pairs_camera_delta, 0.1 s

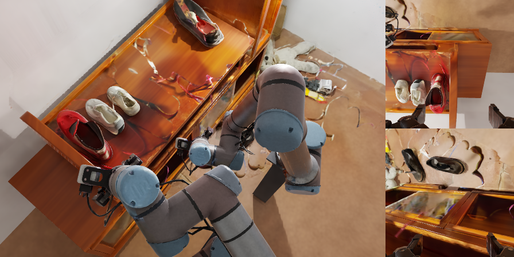R 33 52 1448, 2 -13 99, -60 79 12, 88. L -216 134 895, -38 8 92, -61 72 -32, 88. Camera 1871, 0 -41 -91

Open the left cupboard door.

R: position x=+48 y=+67 z=+9 rotation rx=+10.2 ry=-5.1 rz=-0.9
